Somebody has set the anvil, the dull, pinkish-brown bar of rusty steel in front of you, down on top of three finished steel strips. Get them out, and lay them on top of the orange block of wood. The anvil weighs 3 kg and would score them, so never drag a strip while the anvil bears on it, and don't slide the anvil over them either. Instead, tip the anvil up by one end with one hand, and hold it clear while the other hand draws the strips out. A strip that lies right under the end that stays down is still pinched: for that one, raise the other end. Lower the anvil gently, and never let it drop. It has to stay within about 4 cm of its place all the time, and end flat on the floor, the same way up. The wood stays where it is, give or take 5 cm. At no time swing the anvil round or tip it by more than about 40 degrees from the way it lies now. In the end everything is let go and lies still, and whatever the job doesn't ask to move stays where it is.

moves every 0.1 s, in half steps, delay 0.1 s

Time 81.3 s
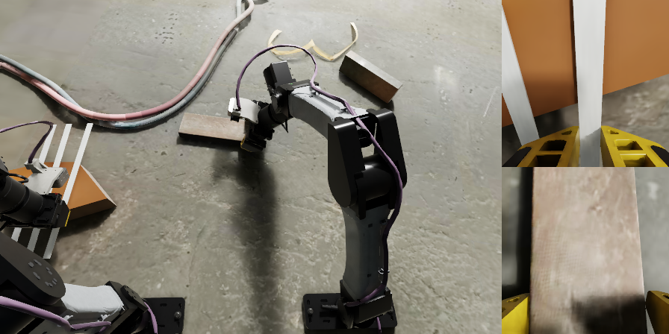C564 R495667364441578521513484598094 L396662291502600498600498501014

R520574459472500489500 L490492502
R538660420443502475500 L492492502
R549720398423502466500 L494492504
R553732392420504462500 L496492504
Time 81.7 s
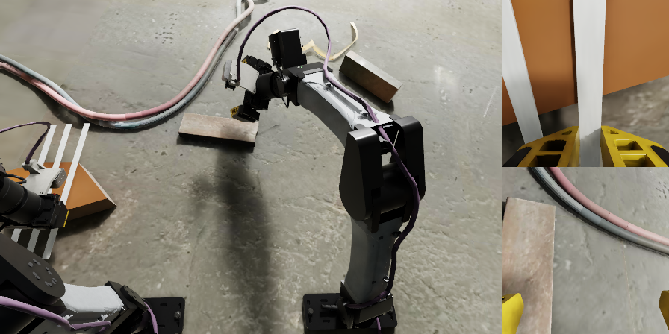C564 R491647373432564536514463592094 L395662291501600498600499503014

R553732392420504462500 L496492504
R553728394422504462500 L498492504
R549708400426504465500 L498492506
R542666412435502471500 L498492506
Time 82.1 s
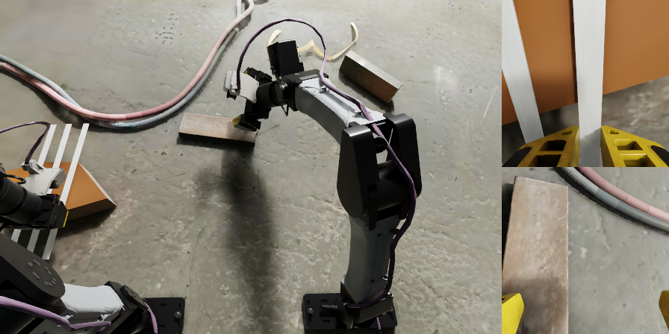C564 R493661369438573529514474596094 L395662291501600498600499503014

R531610425449500478500 L498492506
R523566437461500484500 L500494504
R519526439467498486500 L502496502
R521508435467498486500
